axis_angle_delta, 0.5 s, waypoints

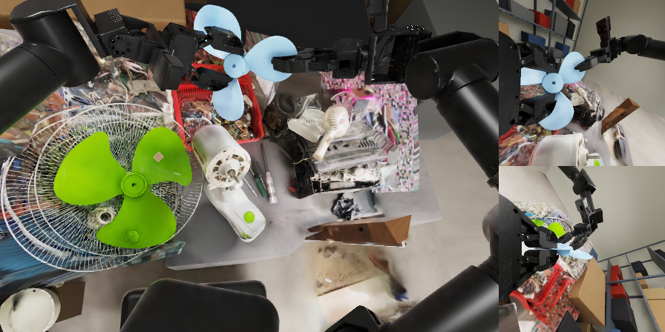R 581 -168 487, 25 88 -40, 83 -41 -38, 4. L 593 -79 447, 15 -90 -41, -46 30 -84, 52. Camera 161 11 945, 35 -19 -92, -7 -98 18

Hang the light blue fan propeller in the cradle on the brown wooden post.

right position: 0.0 0.1 0.1; rotation: 0.78 0.05 0.62 0.3; gripper: 0.0
left position: 0.0 0.0 0.0; rotation: -0.56 -0.25 0.79 0.1; gripper: 7.2
